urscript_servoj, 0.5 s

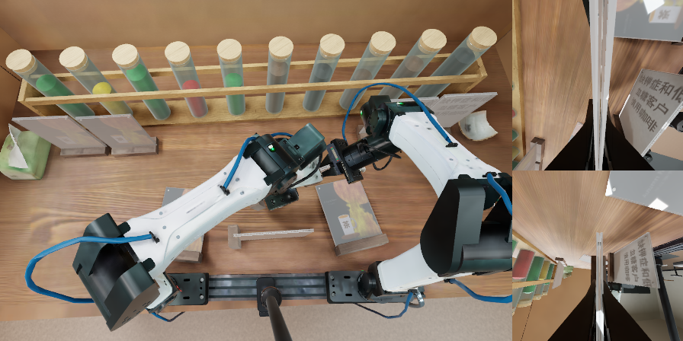R joints 2 102 67 -70 -46 65, 258 -124 135, -20 71 -67, -95 -32 -6, 6. L joints -52 100 82 -64 -1 21, 222 -23 152, 10 -10 -99, -95 -32 -6, 6. Camera 62 27 786, 31 -1 -95, -2 -100 0
servoj([0.0403, 1.7846, 1.1745, -1.2269, -0.7971, 1.1261]) # right
rq_move(238) # right
servoj([-0.9131, 1.7516, 1.4292, -1.1118, -0.0160, 0.3610]) # left
rq_move(239) # left

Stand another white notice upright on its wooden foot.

servoj([0.1612, 1.7291, 1.5157, -1.3919, -0.4319, 1.1992]) # right
rq_move(255) # right
servoj([-0.8924, 1.5149, 1.1124, -0.6399, 0.0039, 0.2425]) # left
rq_move(255) # left
